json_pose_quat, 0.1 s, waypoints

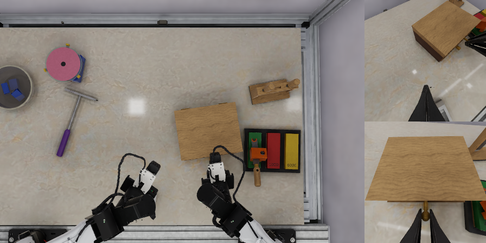R 267 -207 78, 70 11 -71, 16 -99 0, 15. L 240 -1 141, 55 -37 -75, -55 -83 0, 0. Camera 355 -94 1230, 5 -1 -100, 0 -100 1
{"right": {"position": [0.267, -0.207, 0.078], "rotation": [0.030, -0.921, -0.072, -0.381], "gripper": 0.015}, "left": {"position": [0.240, -0.001, 0.141], "rotation": [0.101, 0.895, -0.271, 0.339], "gripper": 0.000}}

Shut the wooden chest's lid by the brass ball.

{"right": {"position": [0.268, -0.209, 0.075], "rotation": [0.024, -0.921, -0.071, -0.382], "gripper": 0.000}, "left": {"position": [0.242, -0.001, 0.141], "rotation": [0.101, 0.895, -0.271, 0.340]}}
